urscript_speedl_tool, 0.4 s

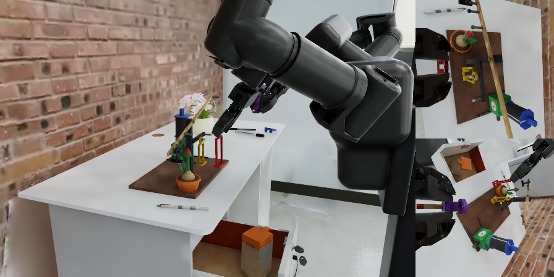R 185 231 1251, -61 61 -50, -63 0 77, 18. L 37 249 980, -48 84 24, 44 -1 90, 22. Camera 423, 0 27 96, 100 0 0

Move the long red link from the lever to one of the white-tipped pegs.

speedl(in_tool([0.000, 0.000, 0.000, 0.00, 0.00, 0.00]), a=5) # right
rq_move(255) # right
speedl(in_tool([0.080, 0.158, 0.034, -0.10, 0.20, -0.14]), a=5) # left
rq_move(255) # left
